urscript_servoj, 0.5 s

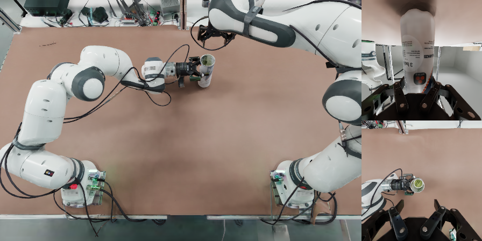R joints 27 17 12 -85 -5 102 41, 523 -130 348, 2 -3 -100, 1 -100 3, 86. L joints -22 59 -22 -82 -110 120 -29, 546 -123 156, 1 -100 7, 100 1 -3, 74. Camera -100 7 1037, 36 2 -93, 0 -100 -2
servoj([0.4755, 0.2988, 0.2050, -1.4787, -0.0958, 1.7743, 0.7084]) # right
rq_move(0) # right
servoj([-0.3825, 1.0303, -0.3818, -1.4356, -1.9236, 2.1010, -0.5129]) # left
rq_move(36) # left

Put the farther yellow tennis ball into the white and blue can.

servoj([0.4710, 0.2903, 0.2169, -1.4737, -0.0620, 1.7624, 0.7065]) # right
servoj([-0.4049, 1.0841, -0.3669, -1.3563, -1.8964, 2.1104, -0.5300]) # left
rq_move(156) # left
